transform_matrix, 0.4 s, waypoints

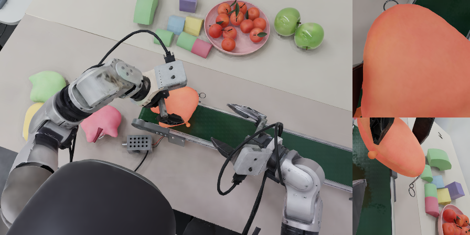R 280 -77 192, 33 90 -29, 73 -5 68, 74. L 309 33 152, 27 -56 -78, -85 -51 8, 82. Camera 73 -52 733, 33 12 -94, 34 -94 0
right matrix: -0.592 0.733 0.334 0.280 0.441 -0.051 0.896 -0.077 0.674 0.678 -0.293 0.192; gripper: 0.074
left matrix: 0.446 -0.854 0.267 0.309 -0.649 -0.514 -0.560 0.033 0.616 0.076 -0.784 0.152; gripper: 0.082

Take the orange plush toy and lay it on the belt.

right matrix: -0.730 0.598 0.331 0.274 0.432 0.029 0.901 -0.071 0.530 0.801 -0.279 0.186
left matrix: 0.430 -0.864 0.264 0.304 -0.646 -0.498 -0.579 0.018 0.631 0.078 -0.772 0.163; gripper: 0.072
